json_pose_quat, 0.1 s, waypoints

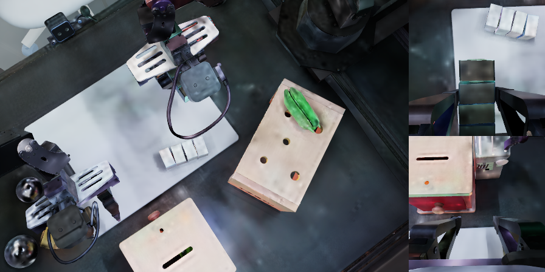R 89 -128 101, 64 -2 -77, -5 -100 -1, 47. L -49 133 123, 21 -3 -98, -4 -100 2, 36. Camera 164 30 794, -15 11 -98, 57 82 1
{"right": {"position": [0.089, -0.128, 0.101], "rotation": [0.003, 0.941, -0.024, 0.338], "gripper": 0.047}, "left": {"position": [-0.049, 0.133, 0.123], "rotation": [0.013, 0.994, -0.019, 0.105], "gripper": 0.036}}

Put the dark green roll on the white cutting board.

{"right": {"rotation": [0.000, 0.941, -0.024, 0.338], "gripper": 0.048}, "left": {"position": [-0.068, 0.134, 0.058], "rotation": [0.003, 0.993, -0.035, 0.109], "gripper": 0.023}}
